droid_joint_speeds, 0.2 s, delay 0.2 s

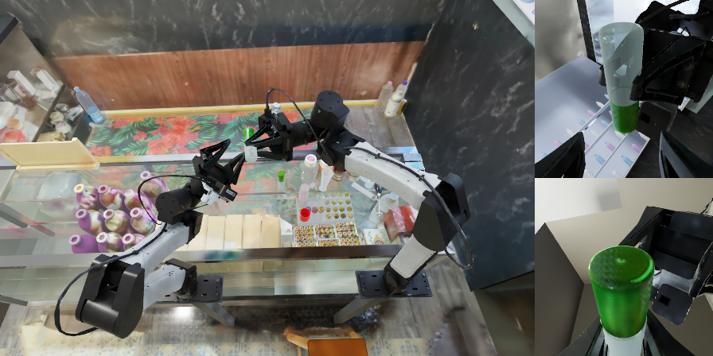R joints 41 95 81 23 -69 108, 220 88 417, -34 94 6, -17 0 -99, 26. L joints -19 60 21 80 33 44, 233 131 388, 42 -73 54, -6 -62 -79, 54. Camera -186 48 922, 54 1 -84, -2 -100 -3

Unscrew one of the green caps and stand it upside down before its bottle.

[0.00, -0.01, 0.01, -0.02, 0.01, -0.01, 1.00, -0.16, 0.19, 0.24, -0.09, -0.14, 0.08, 0.44]
